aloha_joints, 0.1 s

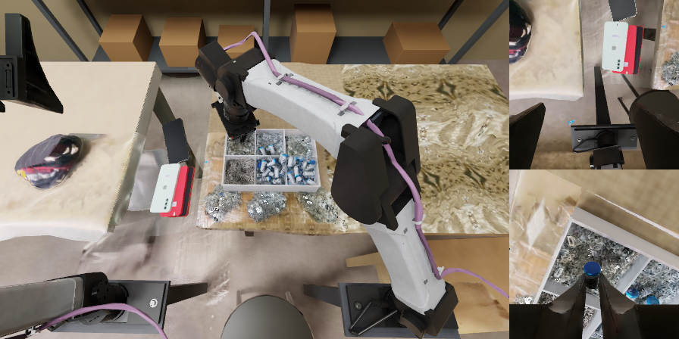R joints 43 139 126 -58 5 15, 387 46 64, 30 15 -94, 44 -90 0, 12. L joints 11 86 110 -86 6 10, 279 339 317, 47 -1 -88, -2 -100 0, 87. Camera 50 -3 571, 43 1 -90, 1 -100 -1
[0.190, 1.498, 1.918, -1.510, 0.105, 0.181, 1.00, 0.743, 2.426, 2.192, -1.006, 0.094, 0.264, 0.14]

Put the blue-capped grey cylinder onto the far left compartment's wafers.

[0.190, 1.498, 1.918, -1.510, 0.105, 0.181, 1.00, 0.744, 2.450, 2.185, -1.005, 0.084, 0.251, 0.00]
